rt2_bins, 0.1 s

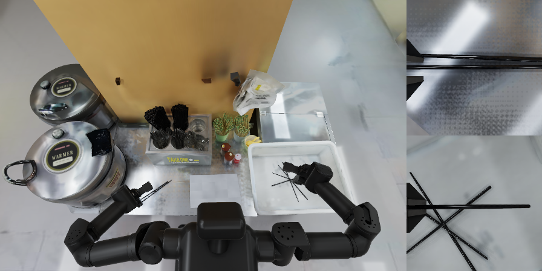R 336 -482 133, 0 2 -100, 94 -35 0, 5. L 211 457 33, 0 0 -100, -78 -62 0, 18. Camera 13 38 1380, 44 2 -90, 2 -100 -2

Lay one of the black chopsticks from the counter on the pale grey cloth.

0 128 127 129 128 128 128 255 128 128 128 128 128 128 214
